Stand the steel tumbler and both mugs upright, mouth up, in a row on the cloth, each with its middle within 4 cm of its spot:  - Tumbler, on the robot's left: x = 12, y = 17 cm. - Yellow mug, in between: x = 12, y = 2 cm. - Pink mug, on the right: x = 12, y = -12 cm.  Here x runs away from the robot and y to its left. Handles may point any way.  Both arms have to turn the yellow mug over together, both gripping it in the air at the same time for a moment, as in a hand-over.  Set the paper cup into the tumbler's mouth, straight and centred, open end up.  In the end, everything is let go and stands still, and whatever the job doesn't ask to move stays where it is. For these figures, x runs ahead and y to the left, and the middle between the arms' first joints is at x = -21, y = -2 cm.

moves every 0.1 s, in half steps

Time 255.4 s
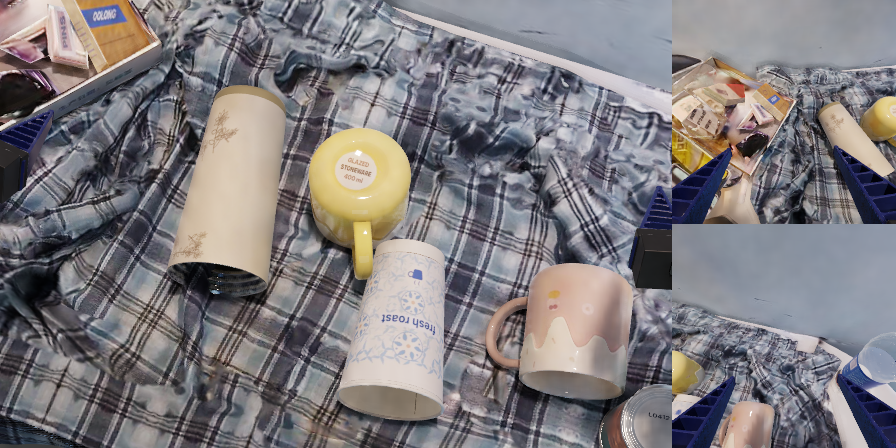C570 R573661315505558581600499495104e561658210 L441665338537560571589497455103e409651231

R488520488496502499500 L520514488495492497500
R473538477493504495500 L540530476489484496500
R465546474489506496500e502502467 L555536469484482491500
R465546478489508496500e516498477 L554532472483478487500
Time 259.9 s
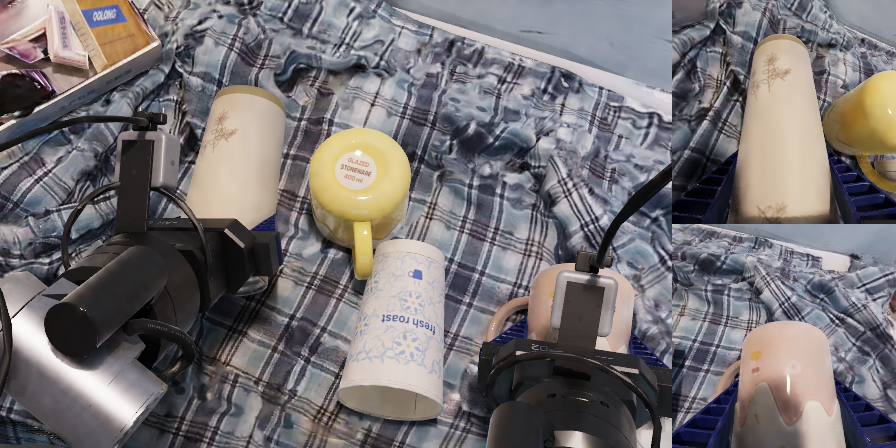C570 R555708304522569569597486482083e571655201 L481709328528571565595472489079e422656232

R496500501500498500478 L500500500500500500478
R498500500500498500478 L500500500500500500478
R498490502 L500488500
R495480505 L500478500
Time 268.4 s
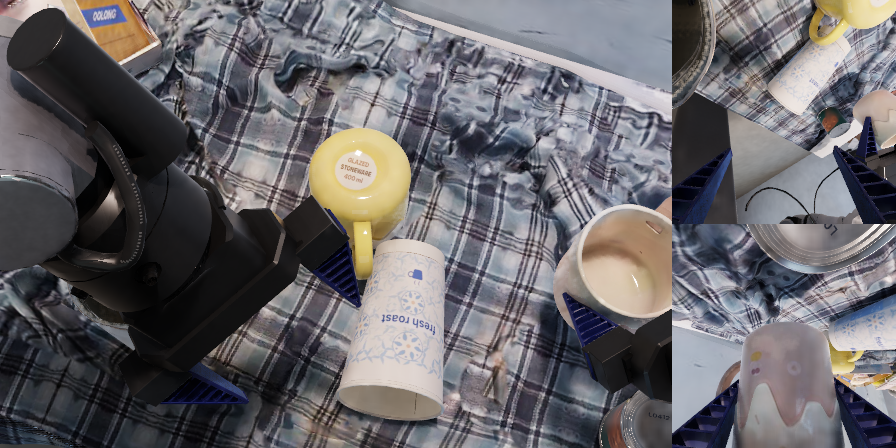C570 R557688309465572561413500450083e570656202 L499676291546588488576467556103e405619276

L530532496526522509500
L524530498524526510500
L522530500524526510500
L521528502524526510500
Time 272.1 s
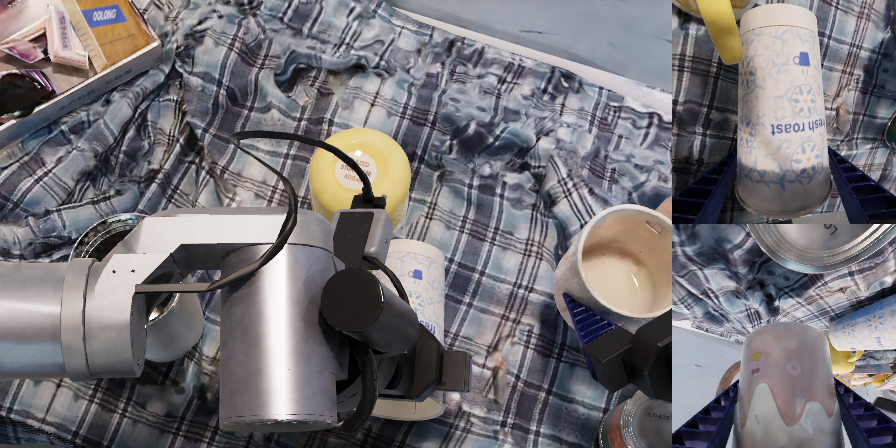C570 R557688309465572561413500450083e570656202 L516709293530595512595472488086e432633279

L500500500500500500494
L500500500500500500494
L500500500500500500495
L500500500500500500495
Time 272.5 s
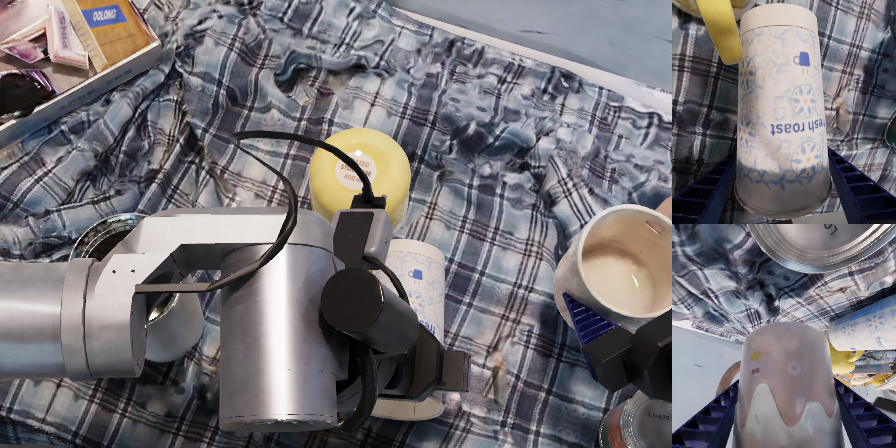C570 R557688309465572561413500450083e570656202 L516709293530595512595472488085e432633279

L506492499500500500507
L512484498
L524468496
L532458496
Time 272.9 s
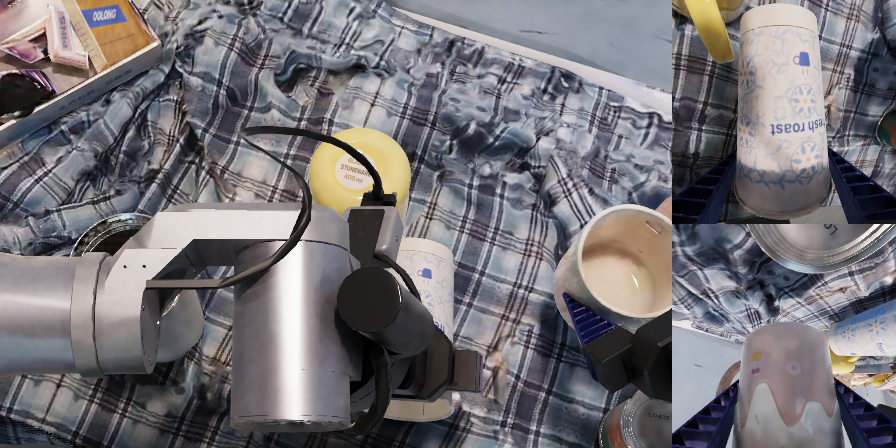C570 R557688309465572561413500450083e570656202 L519705292529595512595472488085e434632280

L524472498
L508490500
hold
hold
R486510488 L488472500
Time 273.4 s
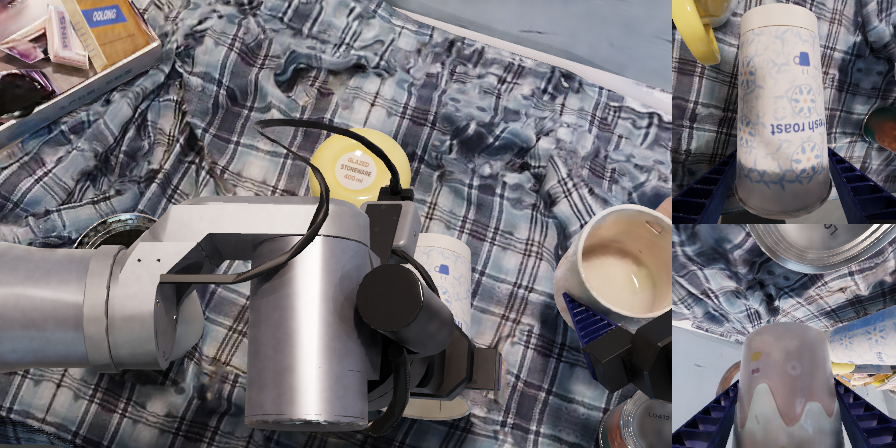C570 R557688309465572561413500450083e570656202 L520702292529595512595472488085e435630281

R469520477 L478444500
R472518479 L486452503
R476512482e517492470 L488452500497498496500
R474514482e524490465 L480442500493494495500
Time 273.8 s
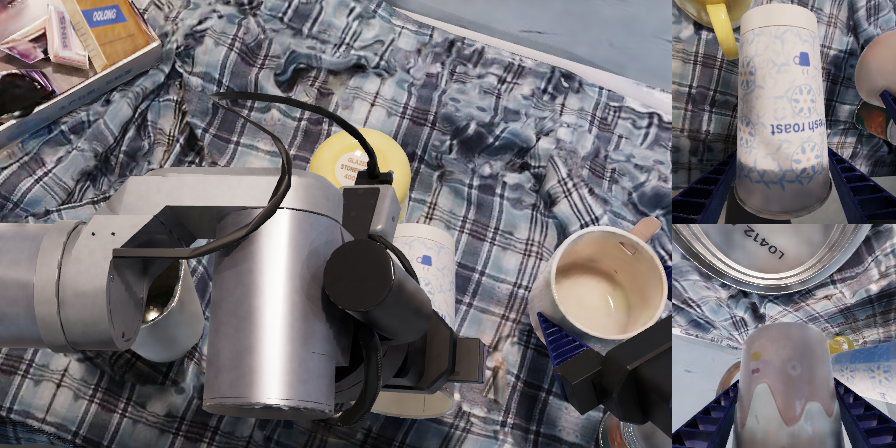C570 R553691306465571561413500451083e568656197 L517694291530595510595471489085e432627283

R473516477 L481440508497494494500
R474516478 L480442504490492490500
R476516480500502500490 L476436502483488485500e451494489
R476514482e510492478 L479450508487488486500e459500487
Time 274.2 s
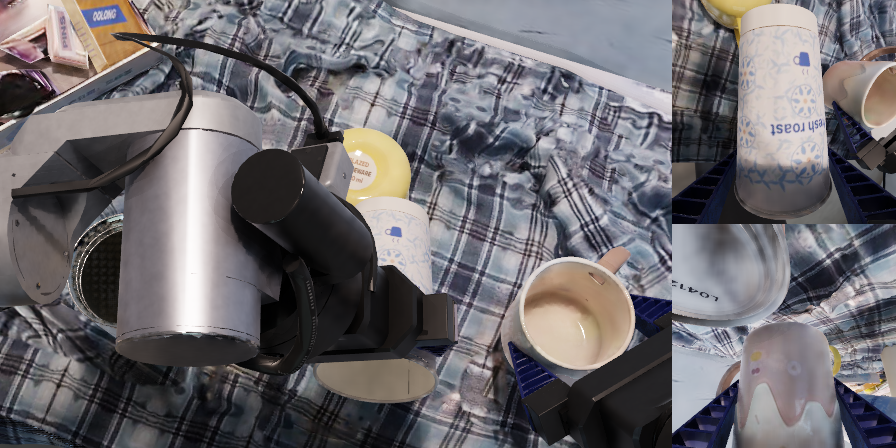C570 R547695301466572560413500451083e567655191 L512680292537593504593463499085e423623283

R479512484e518490478 L476452504485486485500
R478518480 L471442506478484482500
R479516484 L478456510485488486500
R481512487 L478458510485488486500
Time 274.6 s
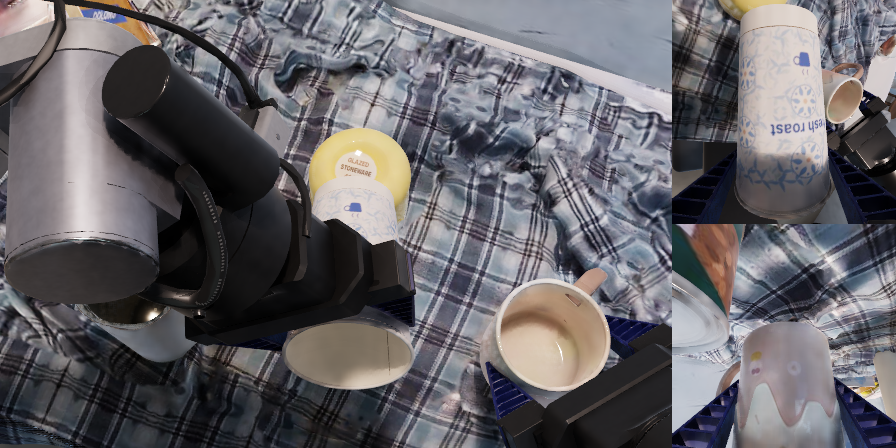C570 R544698298466572560413500451083e568654187 L507670292546589496588454512085e414621280

R479514486e505494485 L469448506479486484500
R482512489e514492489 L476462515486488488500
R486512488 L476466515486488488500
R484514489 L467454510479486486500
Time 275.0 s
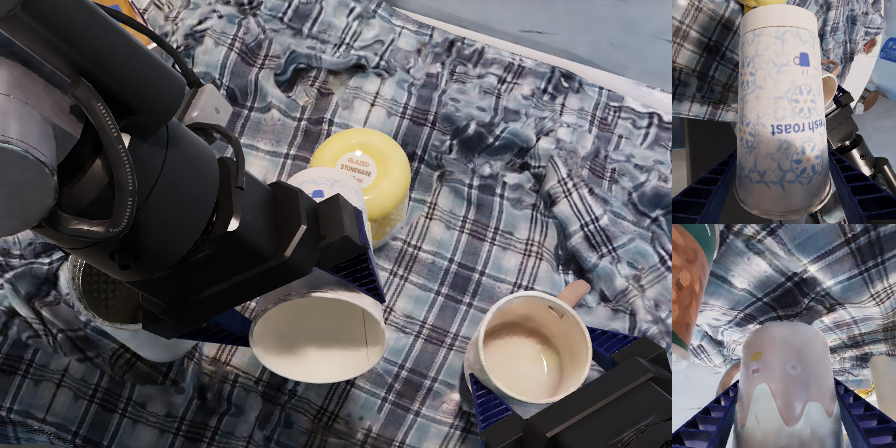C570 R540701296466572561413500451083e569653184 L501661293555583489582449526085e406619277

R481520485 L457450520477484484500
R481520487 L459452520475484484500
R486520488e507496495 L457460520475482486500
R486518492498500500490e512496498 L457462520475482486500e475504476
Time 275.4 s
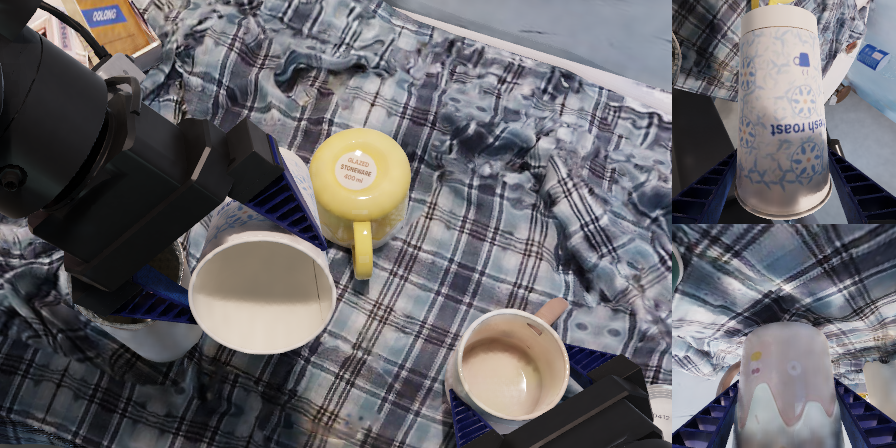C570 R537704293466572560413500451083e568653182 L493651296566573481572446544085e399617272

R493518493 L457468518475484486500e481508477
R496514499 L461470518475484484500
R498514498 L461476518473484487500
R498512498 L459478520471482489500
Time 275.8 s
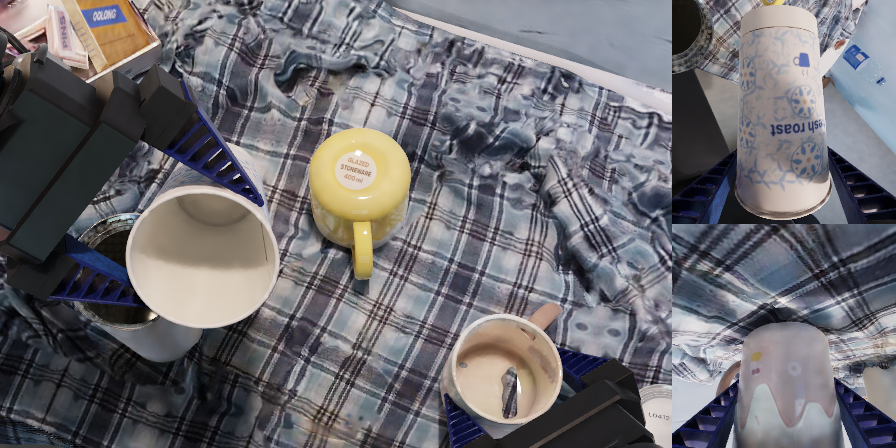C570 R536706293465572561413500451083e569652182 L485645299575562476561450561085e395618268

R499512496 L461484520471482489500
R499512494e514496501 L461488518471482489500
R499510494e514496501 L464494515470482489500
R500510492 L466496514470480489500
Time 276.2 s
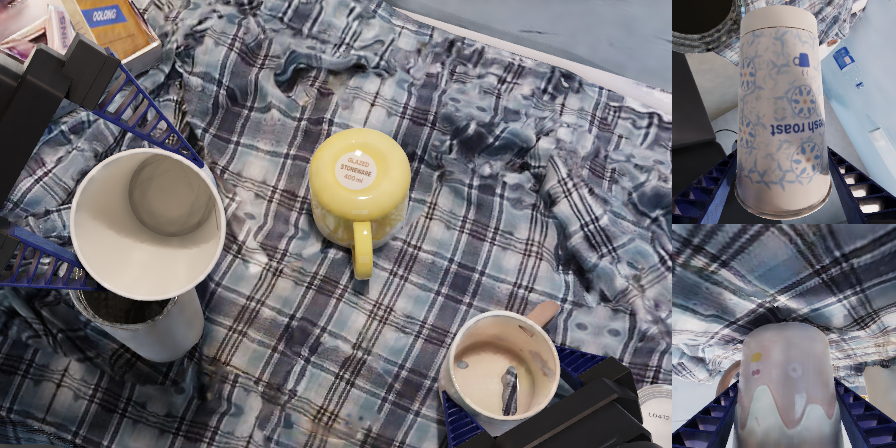C570 R536706294465571561413500451083e570652183 L478643302582550474549460577085e393619265

R501510494 L468502512468480490500
R501510494 L472506511468480492500
R500510492 L483506507481486495500
R502510491 L487504507483488495500
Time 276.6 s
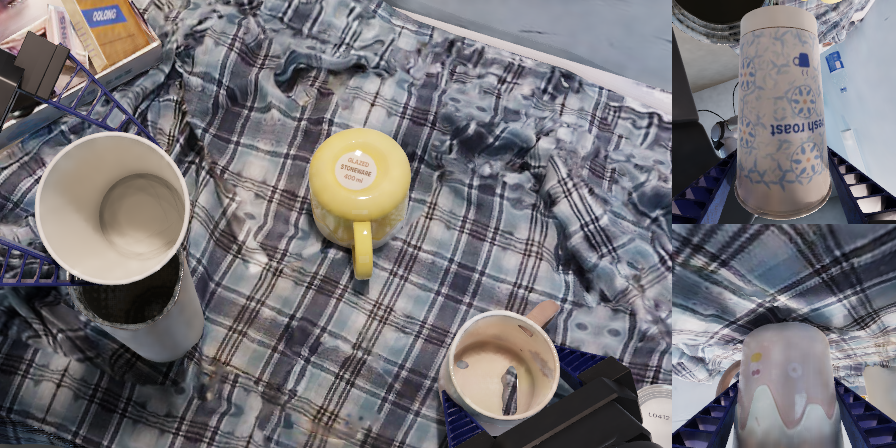C570 R536706294465571561413500451083e570652183 L473643304588541475538473589085e392621261

R502510491 L487502507479486494500
R500510492 L487506505479486494500
R501510494 L489504504480486493500
R501510494 L489504504479484494500
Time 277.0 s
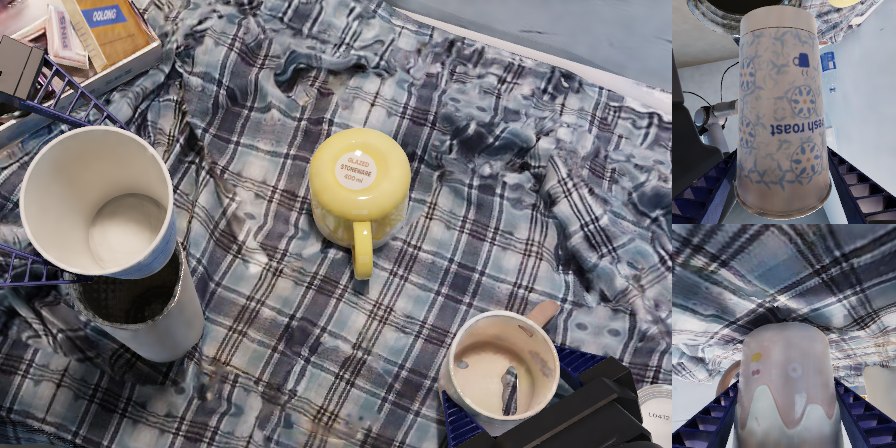C570 R536706294465571561413500451083e570652183 L471644304592534478528485595085e390622258

R500510492 L489504504479484496500
R502510491e510496500 L491500504479484496500
R501510494e510496500 L491494504479484494500
R501510494 L492496501487492496500
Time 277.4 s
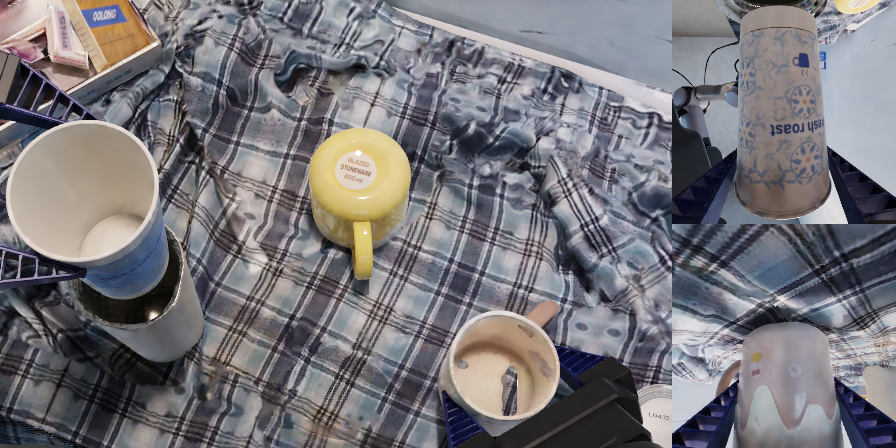C570 R536706294465571561413500451083e572652183 L469643305595528483518499598085e389623254

R501510494 L496500501
R502510491
R502510491
R503510493
R503510493
R503510493
R503510493
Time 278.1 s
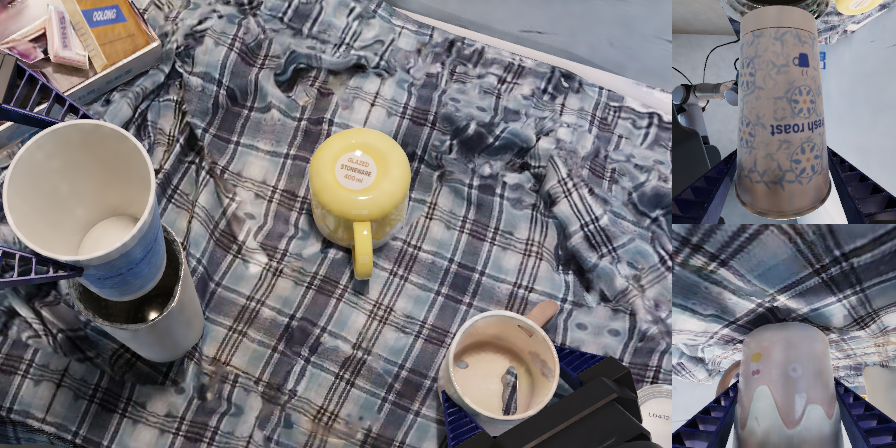C570 R536706294465571561413500451083e572652183 L469643305595527484517500599085e389623254

R503510493498498498521 L500524498
R502508491498498498521 L497546496502500502500
R503506493498500498516 L499562496
R499500496 L500566498
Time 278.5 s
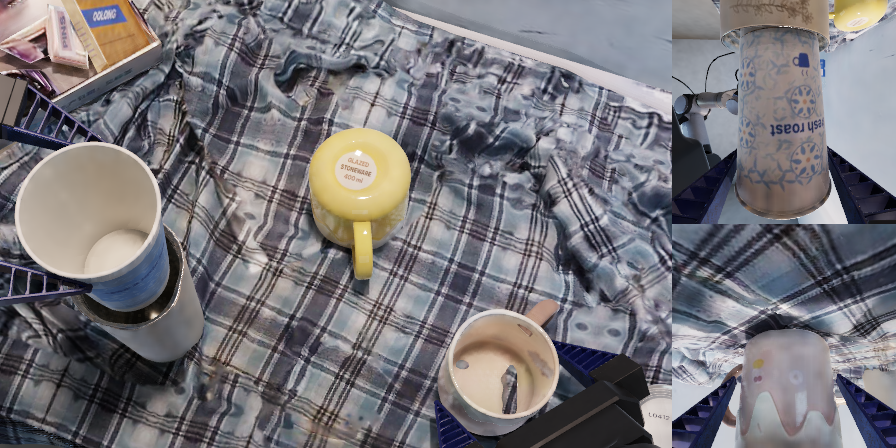C570 R536707293465572560413500450102e572651183 L469651305595528484517498598085e390626254

R501472494 L500566500
R503446493 L500562502
R498432511500496498500 L500550502
R490434524499494496500 L500538500
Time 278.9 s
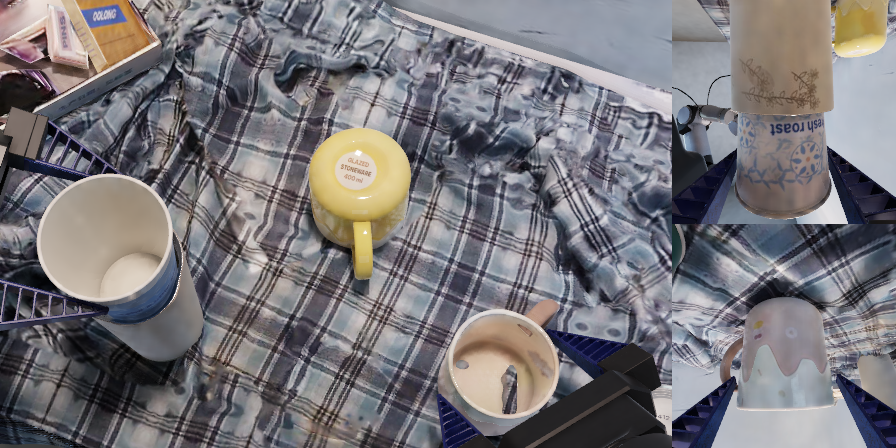C570 R536699293465573559414499450102e573651183 L469663305595528484517499598085e394631255

R492458520 L500518500
R487470527499488496500 L502506500498500500519
R479474539495478493500 L500502500500500500519
R473476554496474489500e514508607 L500500500500500500512
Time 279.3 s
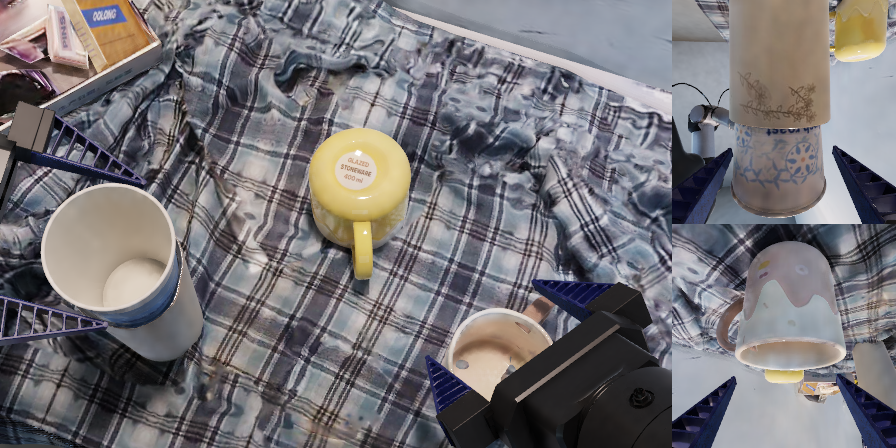C570 R532690301462575554420503440102e577652198 L469665305595528484517499598102e395631255

R471492552494474489500e503502605
R466502549492476491500 L490492502
R472510548492476491500 L482482503
R471514542493478493500 L467466508
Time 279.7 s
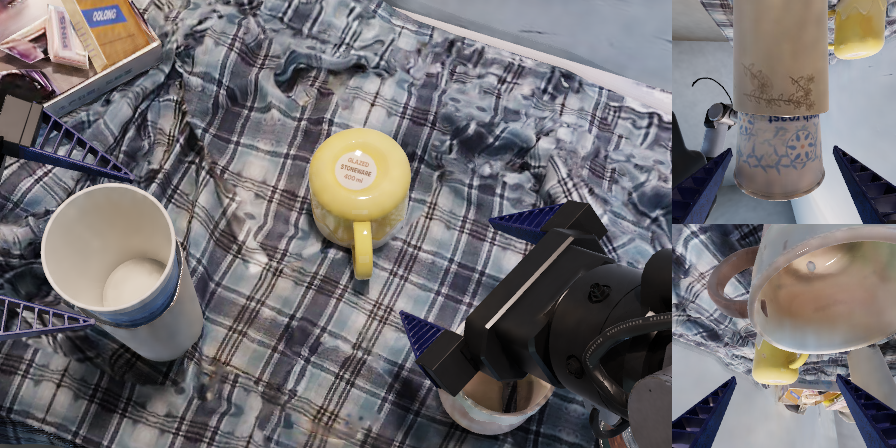C570 R526691312458579544432504427102e578651217 L466662305594528483518500598103e394630255

R475516541493482493500 L457456508
R472514536493482493500 L471472507
R474512533493482493500 L491492504
R475508531493484495500
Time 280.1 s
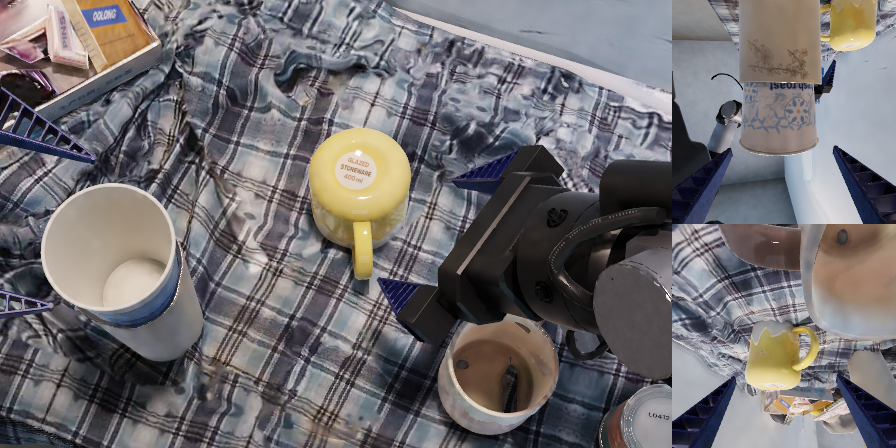C570 R521693320456582536442504419102e575648232 L461658306595528484517499598103e392627256

R479506530493488495500 Le492490501
R481502528493488495500 Le492488501
R480500524493488497500
R484498521493490497500
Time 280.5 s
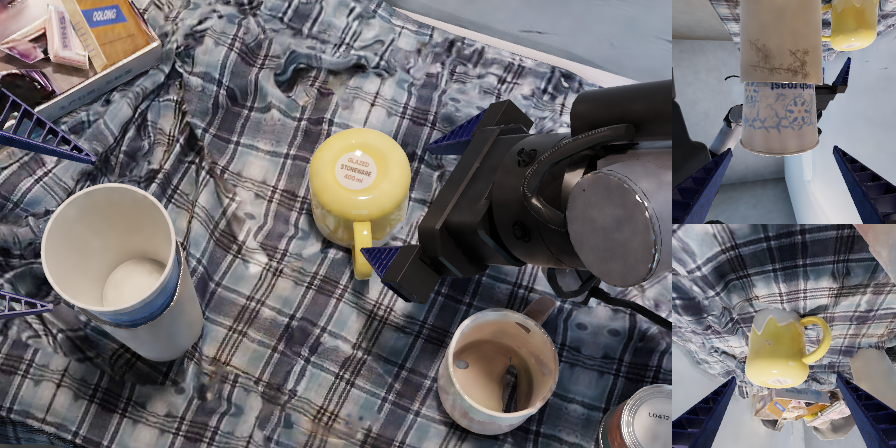C570 R517692326455585529448502414102e572643242 L461658306595528483517500598103e391625256

R485498519493492497500
R490498510496496499500
R491500506498496498500
R491500506498494498500e502480520
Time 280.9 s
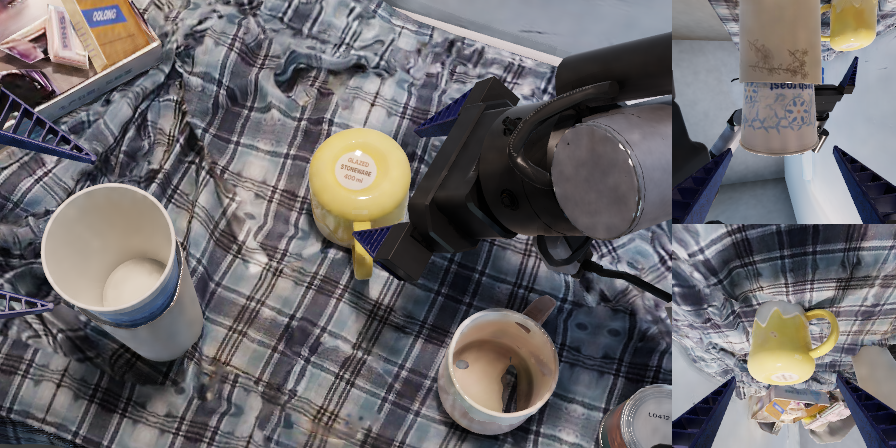C570 R514692329455586526452501413102e570640247 L461658306595528484517499598103e391625256

R491498508e504480522
R500498510498498498500
R495498507
R493498507 Le494490501
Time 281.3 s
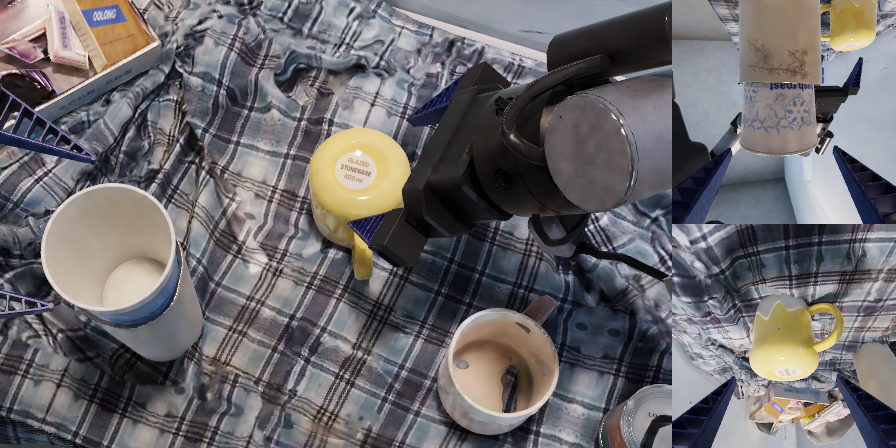C570 R514691331455586524453501412102e570637251 L461658306595528484517499599103e391625256

R493498505498496498500 Le492488501
R493498505
R494498503
R497502496e507492505
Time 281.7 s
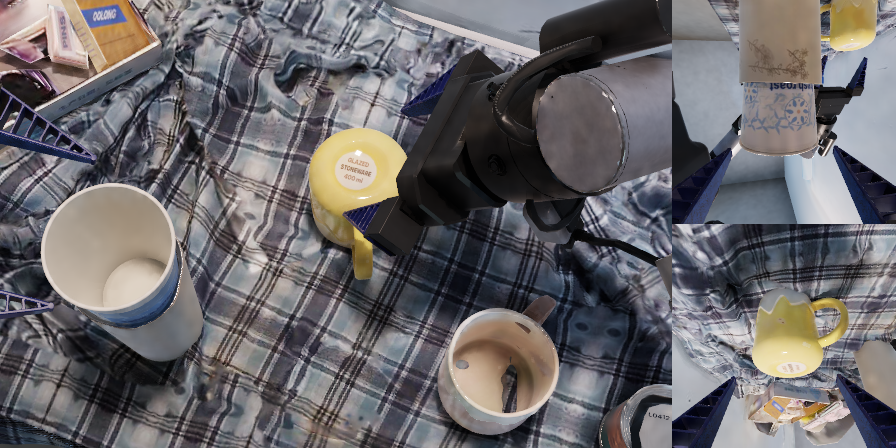C570 R513690332455586523454500411102e569635253 L461658306595528484517499598103e390624256

R497502496e509494502
hold
hold
hold
R493522505
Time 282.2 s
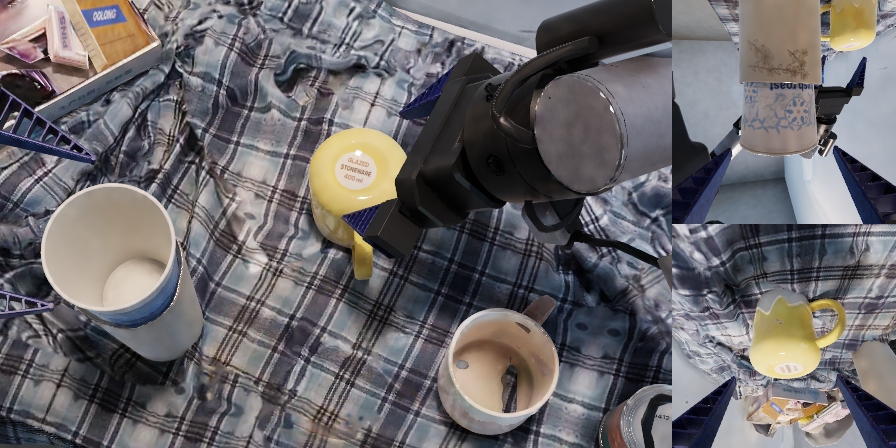C570 R513691332456587523454500411102e570634253 L461658306595528484517499598103e390624256

R485542509
R481554508
R483552507
R491534504
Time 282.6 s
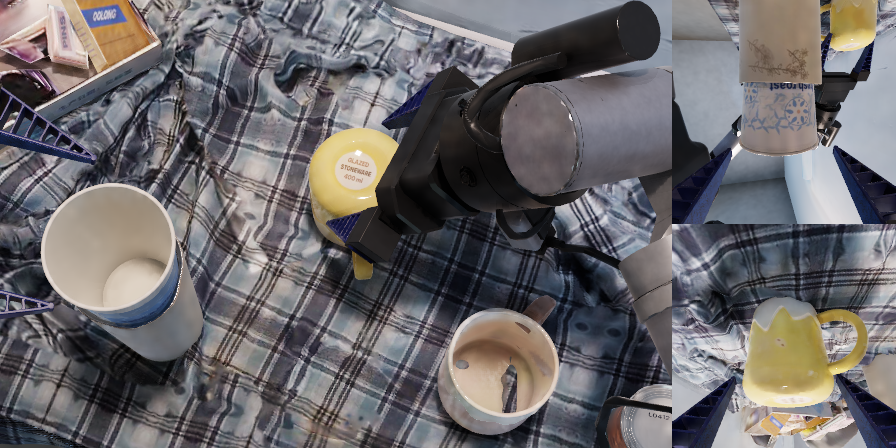C570 R509701334455587523454500411102e564635255 L461658306595528484517499598103e390624256

R492524501
R491522504
R492516501500498500460e499494506
R498506500500500500460e507492505
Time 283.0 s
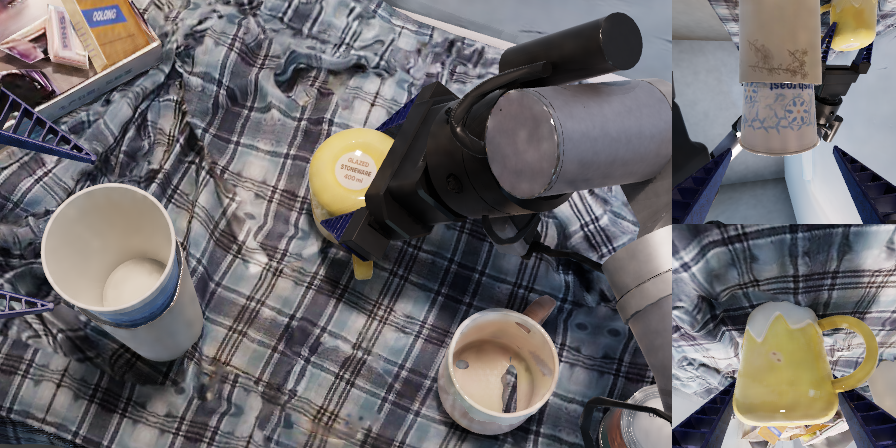C570 R507704335455586523454500411086e563634256 L461658306595528484517499598103e390624256

R504500501500500500472
R502502500500500500479
R502502500500500500479
R502502500500500500479
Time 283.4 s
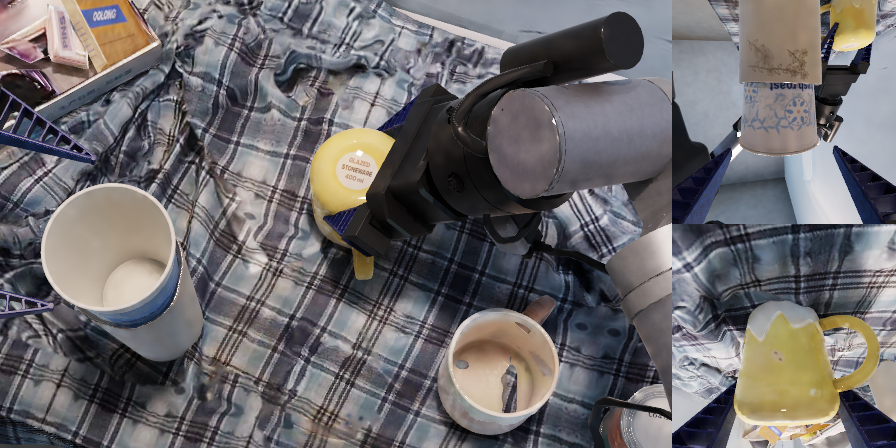C570 R508704335455586523455500411083e563634256 L461658306595528484517499598103e390624256

R502490500
R502480500
R500460500
R498448498
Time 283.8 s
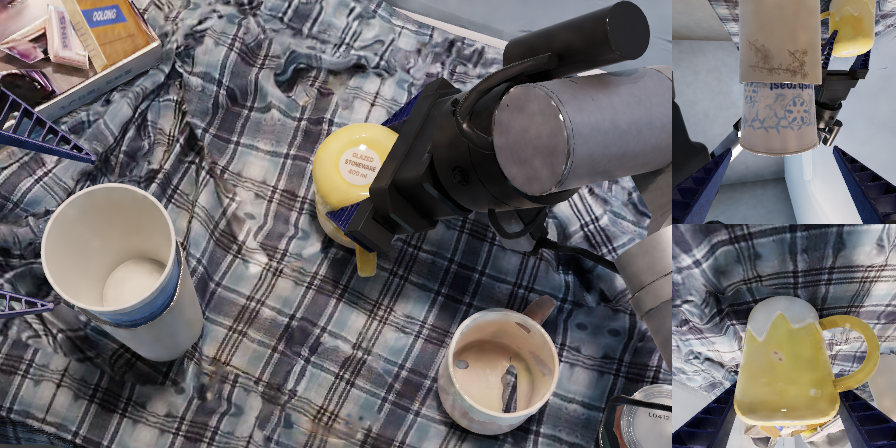C570 R508699335455586523454499411083e565633256 L461658306595528484517499598103e390624256

R498462500
R498484500
hold
hold
R505470493503502514490 L503478507502500500500
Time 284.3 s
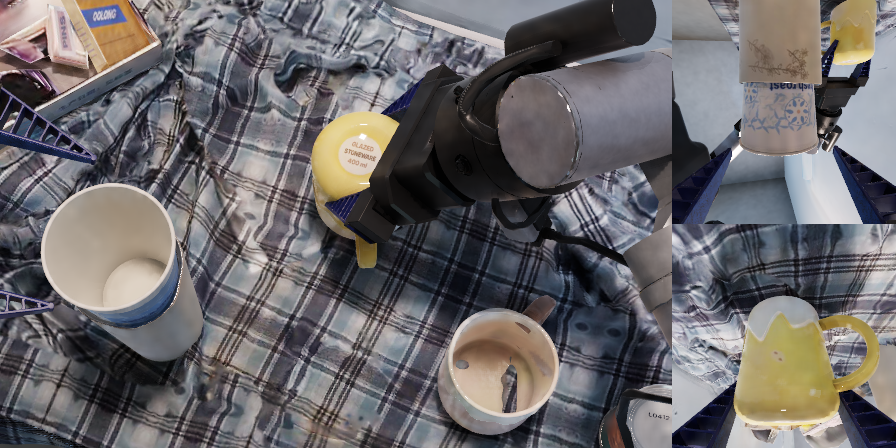C570 R508695335453585523454499411083e567633255 L461657306595528484517499599103e390624256

R510440490505506528490 L509456515504500501500
R519426490509508535490 L530452521516500501500
R514426487509508539490 L548462519527500501500
R509456494506504523490 L534480508516500501500
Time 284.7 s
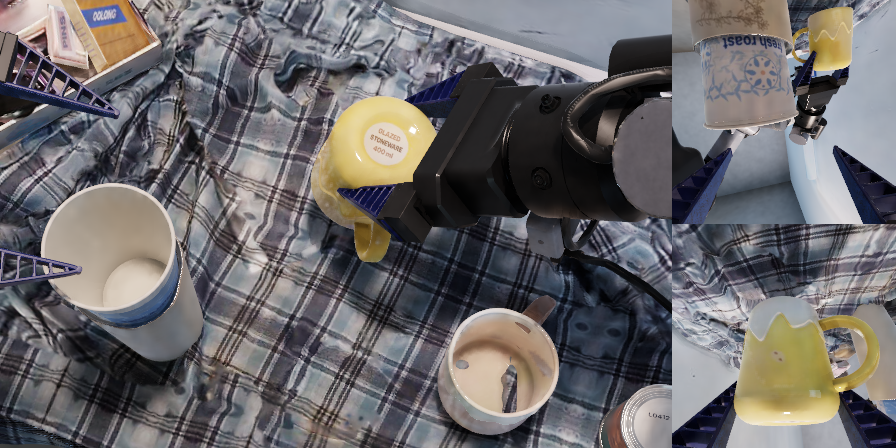C570 R511683332437572529451492413083e575638247 L468650310594531488516488598103e389621257

R510456498506506523490 L532486508520500500500
R509436494508506533490 L543486514531498500500
R517430493509508539490 L554478514538498499500
R515432495510508541490 L553482512538498499500
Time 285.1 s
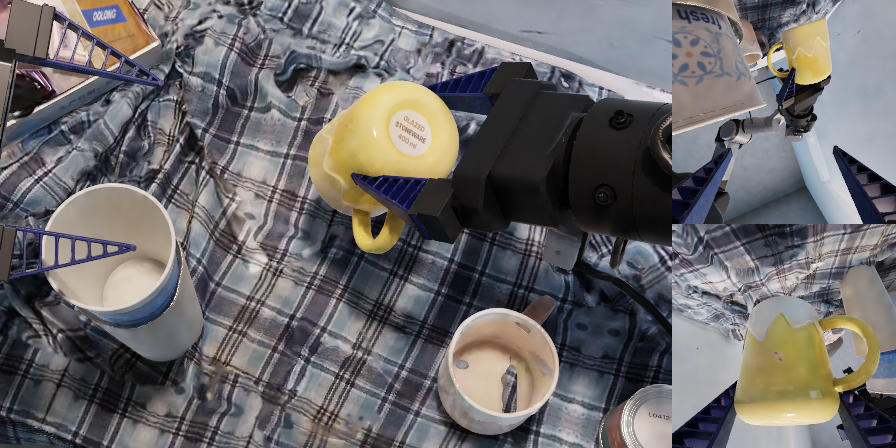C570 R513671330423554535450485415083e578642240 L476647314594533497515467593103e389622256

R513438495510506541490 L549482511536498499500
R511440496508506541490 L547482512536498499500
R511446494505506540490 L545482510535496500500
R511450492505504540490 L542482508533496500500
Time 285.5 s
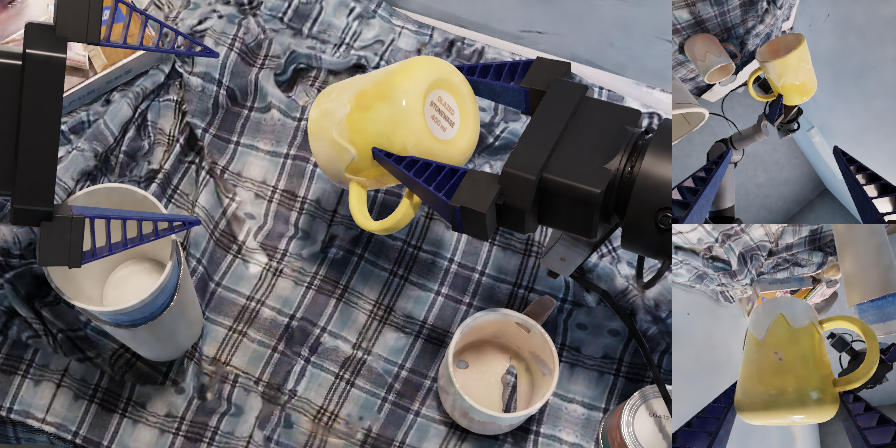C570 R515659329413528541453476415083e577646235 L485643317594533508512444582103e390625255

R510454490504502542490 L538484507530498498500
R511456492504500542490 L536484509528498499500
R509460492501500540490 L532486510526498499500
R509462494501500540490 L532484506524500500500
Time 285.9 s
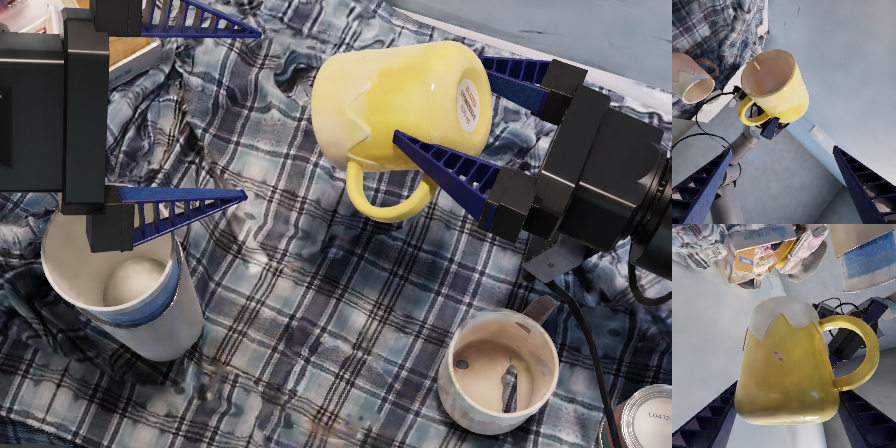C570 R517650328409500542461465415083e572648234 L492641320594530517511428569103e391627254

R509464492501500540490 L529486505522498500500
R507466495500500543490 L527486505522498500500
R507466493499498541490 L525490503518500499500e514518499
R505472495499498537490e490498510 L521492502514500499500e512516500
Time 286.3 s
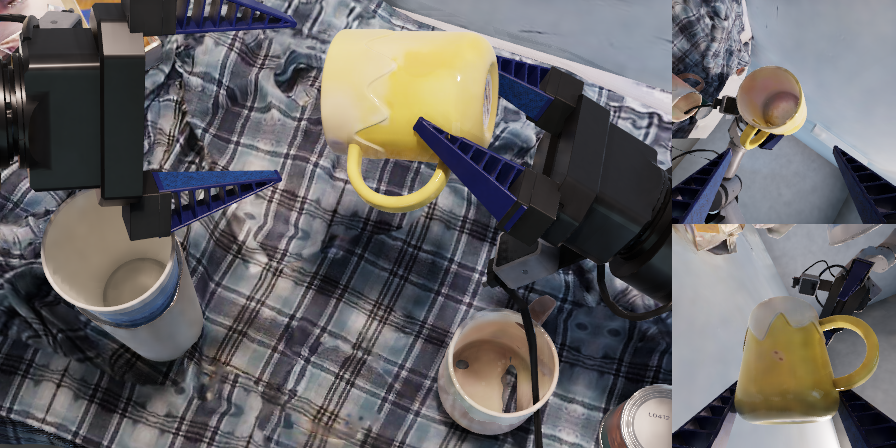C570 R519643327413474542472455415083e567649235 L497639321594528522510419558103e393629255

R506478497500500524490e499498506 L513490502510500498500
R501488496499498518490 L509492502508500499500
R503484495500500520490 L509494502508498499500
R499484496499498518490 L508494500506500499500
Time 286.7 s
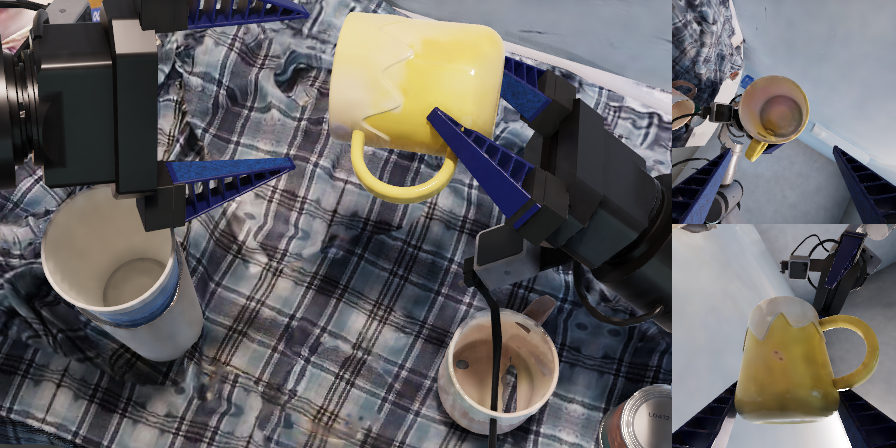C570 R520641327417462542479451415083e565649236 L499637322594525524509416553103e394630255

R503484495499498516490 L508496499504500501500
R503486495501500514490 L506498501
R499490496502500510490e508498500 L506496501506500499500
R499496496e516496499 L508496500508500499500
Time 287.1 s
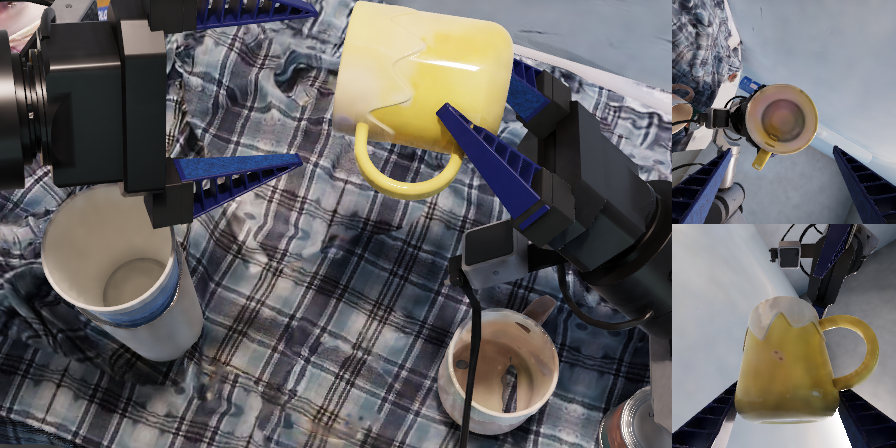C570 R520638326421455542483450415083e565649237 L500636322593525526509414550103e394630255

R498504498 L506496501
hold
hold
hold
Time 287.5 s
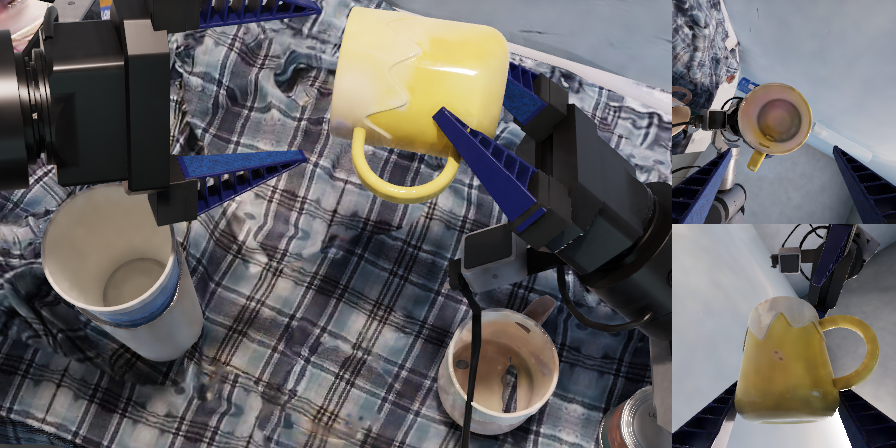C570 R520639326420456542484450415083e566648237 L500636322593524526509413549103e395631255

hold
hold
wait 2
L522512500
L543524502
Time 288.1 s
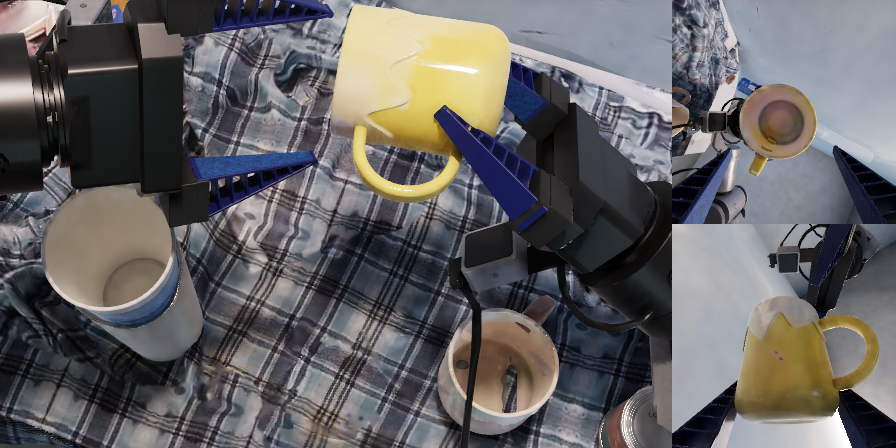C570 R520639326421456542484450415083e566648237 L503638322593524526509413548103e396632256

L533518502
L526510507
L529510511
L532510508
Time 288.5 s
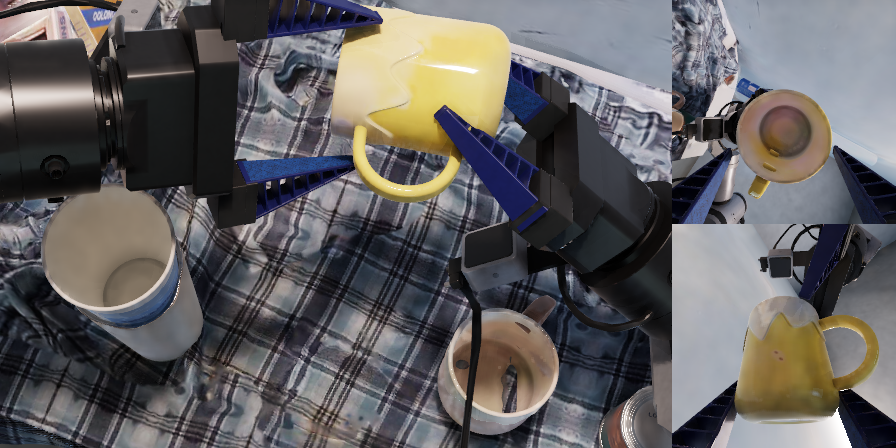C570 R520639326421456542484450415083e566648237 L510640323594524526509413548103e400634259

L526508509
L520506508
L511504504
L507502505
